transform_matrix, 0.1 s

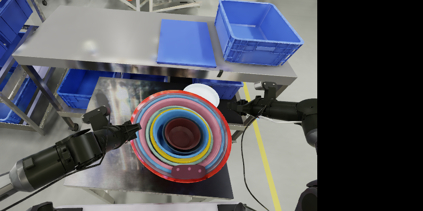R 351 -315 216, 61 42 -67, -28 91 32, 59. L 233 100 212, 56 -17 -81, -24 90 -36, 59. Camera -14 8 701, 60 -4 -80, -1 -100 4
right matrix: -0.742 -0.276 0.611 0.351 0.011 0.906 0.422 -0.315 -0.671 0.320 -0.669 0.216; gripper: 0.059
left matrix: -0.792 -0.242 0.561 0.233 -0.398 0.901 -0.174 0.100 -0.463 -0.361 -0.810 0.212; gripper: 0.059

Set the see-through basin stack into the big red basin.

done
